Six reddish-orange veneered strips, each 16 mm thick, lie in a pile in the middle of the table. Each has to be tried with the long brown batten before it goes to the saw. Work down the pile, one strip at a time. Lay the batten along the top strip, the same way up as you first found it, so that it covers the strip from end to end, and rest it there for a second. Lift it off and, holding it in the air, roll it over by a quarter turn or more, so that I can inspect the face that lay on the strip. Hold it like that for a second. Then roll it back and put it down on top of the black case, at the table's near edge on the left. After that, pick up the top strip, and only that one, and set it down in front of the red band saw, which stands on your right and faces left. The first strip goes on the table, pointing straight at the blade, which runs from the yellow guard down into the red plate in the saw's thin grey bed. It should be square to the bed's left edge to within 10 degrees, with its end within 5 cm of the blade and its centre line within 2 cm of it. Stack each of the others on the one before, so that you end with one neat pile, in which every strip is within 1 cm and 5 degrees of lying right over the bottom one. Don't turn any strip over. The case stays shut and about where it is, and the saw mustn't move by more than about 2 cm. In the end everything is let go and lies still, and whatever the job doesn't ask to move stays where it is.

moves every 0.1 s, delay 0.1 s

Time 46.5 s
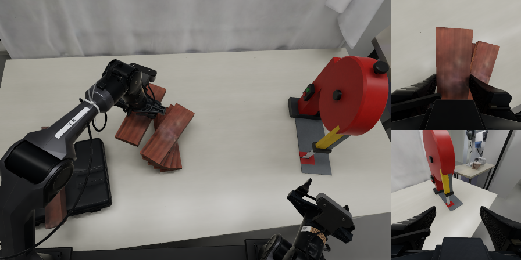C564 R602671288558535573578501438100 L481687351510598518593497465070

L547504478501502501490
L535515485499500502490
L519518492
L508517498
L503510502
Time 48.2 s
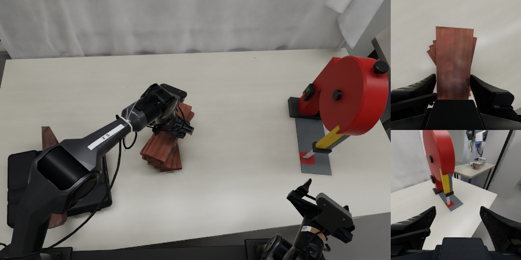C564 R602671288558535573578501438100 L498697343509598518592498462083

L501498500
L501498500
L501497500
L501497500
R497495503500498502500 L501491500
R494491507500496505500 L500486499
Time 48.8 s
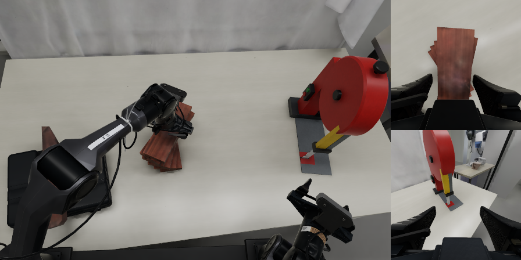C564 R602671288558535574578501438100 L498697344509598519592499462091

R487478519498491513500 L497468497501500499500
R481469530497488519500 L494453496503500497500
R472461547494485525500 L472450486503496498500
R466459558491483528500 L452454477501493500500
R458466565488485526500 L433474469501486501500
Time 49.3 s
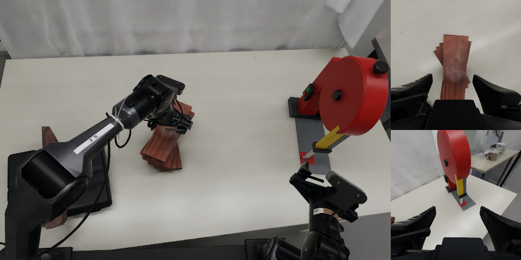C564 R594659300536550579586515452100 L495683341511597521593498463091

R454473567485487523500 L422491467502481501500
R448485564484490519500 L420499467504478500500
R443492562483491515500 L422500469506477499500
R435502556483493512500 L423499469507476499500
R432507551483494509500 L423499469507476500500
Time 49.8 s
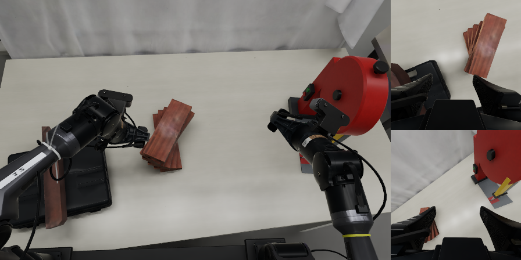C564 R571650328503572569588531464100 L464678324502597526599501489091

R428516542484495506500 L424502468507477500500
R425517536485496504500 L425505468506478500500
R423522527486497502500 L432509471505482500500
R422526521487498501500 L439511474504485501500
R423530512488498499500 L452510480503492501500
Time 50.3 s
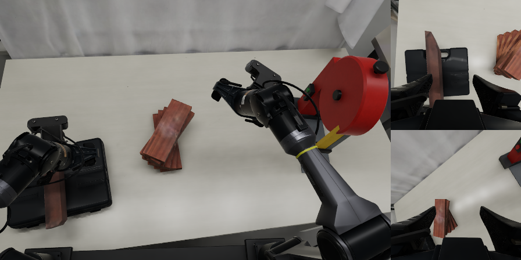C564 R538657345492586550589530464100 L434679309492595532598501520091

R423533506488498498500 L461509484503497501500
R431532498490499497500 L474507489
R438531494491500497500 L483506492
R452525491494500497500 L492503496
R462521491495500497500 L497502499
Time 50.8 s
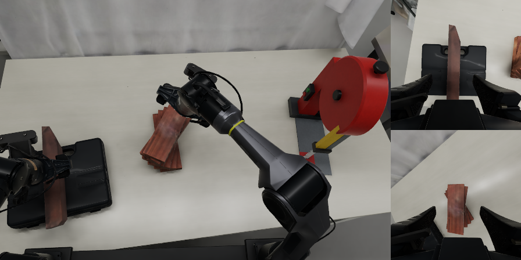C564 R506672346492593537591522464100 L420681302489594533597502526091

R475514492497500497500
R485509494498501497500
R494503496
R500500498
R503498498
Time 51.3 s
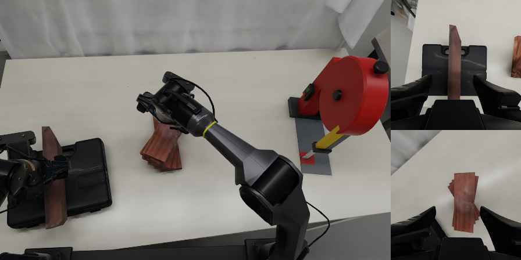C564 R496677343494594533591519464100 L420682302489594534597502525091

R503498498
R503499498
R503498498
R502498499
R502499499
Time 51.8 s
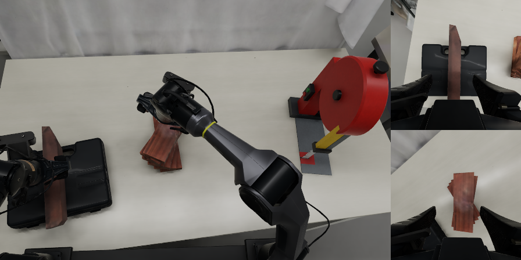C564 R497677343495594533591517463100 L420682302490593534597501525091

hold
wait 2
R501506500499500499500 L500506501500500500493
R502512501497500498500 L501512501499500500493
R504529501495500494500 L501526503
R505545502492500491500 L501539505
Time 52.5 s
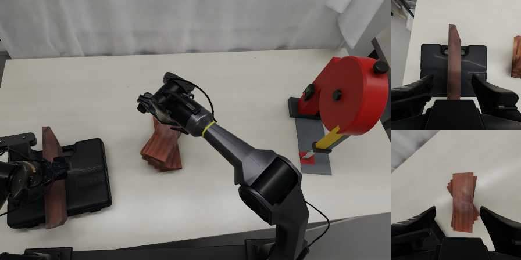C564 R497679343497595532591516463100 L420684302490593535597501525085

R505549501491500491500 L501542504
R504545501492500492500 L501539504
R502531501494500495500 L500527503
R502520502496500496500 L500519502
R502511502498500498500 L500511501
